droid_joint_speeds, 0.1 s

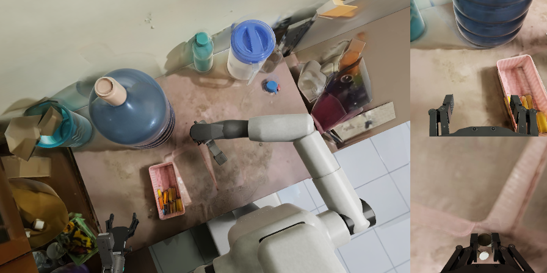R joints 86 -4 -112 -62 -11 -37 63, 418 54 29, 0 0 -100, -26 97 0, 17. L joints 75 32 -84 -127 -53 33 -52, 259 438 255, 76 -29 -59, -37 -93 -1, 72. Camera 302 96 1226, 10 -4 -99, -40 -92 -1

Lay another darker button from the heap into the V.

[0.12, 0.44, -0.01, -0.71, -0.02, 0.25, 0.03, 0.86, 0.00, 0.00, 0.00, 0.00, 0.00, 0.00, 0.00, 0.00]
